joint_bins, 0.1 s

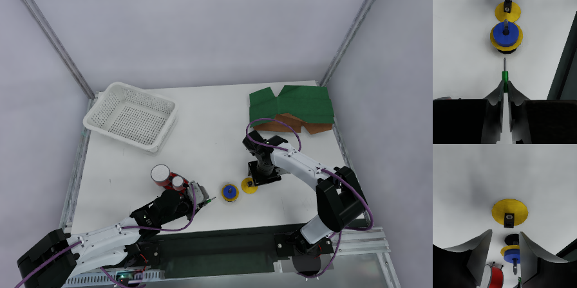R joints 29 93 63 -60 5 110, 240 -153 57, 1 -8 -100, -99 -16 0, 45. L joints -56 61 15 22 7 4, 157 38 78, 39 -82 -42, -91 -43 0, 9. Camera -85 13 959, 48 -3 -88, -6 -100 0

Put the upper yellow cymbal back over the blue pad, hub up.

128 129 125 132 128 128 125 128 128 128 128 128 128 0
